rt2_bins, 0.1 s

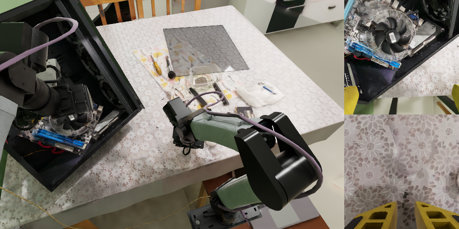R 258 -183 43, 37 -19 -91, -44 -90 0, 17. L 276 145 315, 49 -2 -87, 0 -100 2, 94. Camera -124 -5 719, 59 -18 -78, -30 -95 -1

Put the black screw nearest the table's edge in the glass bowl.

0 129 128 125 128 128 128 204 128 128 128 128 128 128 0
